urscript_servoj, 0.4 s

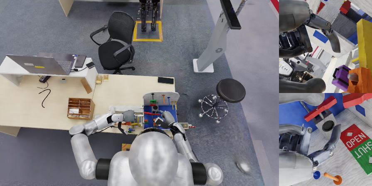R joints -4 -2 23 -107 38 17 9, 374 -56 236, 14 76 -64, 96 5 27, 40, tips 47 118 109, 43 168 117, 15 109 55, -1 115 59, -24 114 57. L joints -55 36 -81 -89 -74 0 -24, 387 140 134, 55 -3 -83, -1 100 -5, 46, tips 44 -115 99, 45 -159 130, 17 -105 64, 1 -110 63, -23 -110 63. Camera -19 39 1316, 47 3 -88, 4 -100 -1
servoj([-0.0617, -0.0428, 0.3966, -1.8735, 0.6603, 0.3042, 0.1570]) # right
rq_move(150) # right
set_thumb([0.047, 0.118, 0.109]) # right
set_index([0.043, 0.168, 0.117]) # right
set_middle([0.015, 0.109, 0.055]) # right
set_ring([-0.001, 0.115, 0.059]) # right
set_little([-0.024, 0.114, 0.057]) # right
servoj([-0.9556, 0.6370, -1.4171, -1.5521, -1.2863, 0.0056, -0.4182]) # left
rq_move(128) # left
set_thumb([0.044, -0.115, 0.099]) # left
set_index([0.045, -0.159, 0.130]) # left
set_middle([0.017, -0.105, 0.064]) # left
set_ring([0.001, -0.110, 0.063]) # left
set_little([-0.023, -0.110, 0.063]) # left

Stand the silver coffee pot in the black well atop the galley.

servoj([-0.0292, -0.0648, 0.4066, -1.8669, 0.6209, 0.2565, 0.1990]) # right
rq_move(136) # right
set_thumb([0.047, 0.119, 0.109]) # right
set_index([0.043, 0.169, 0.117]) # right
rq_move(118) # left
set_thumb([0.043, -0.116, 0.099]) # left
set_index([0.045, -0.158, 0.130]) # left
